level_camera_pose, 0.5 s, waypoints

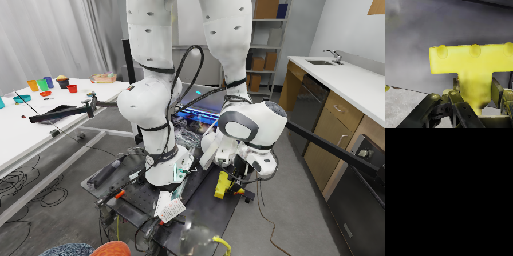R 148 534 473, -23 97 9, 32 -1 95, 42. Camera 588, 0 51 86, 100 0 0
R537634368477597509532499595042

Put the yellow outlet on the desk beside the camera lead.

R538640368475597509533500594002
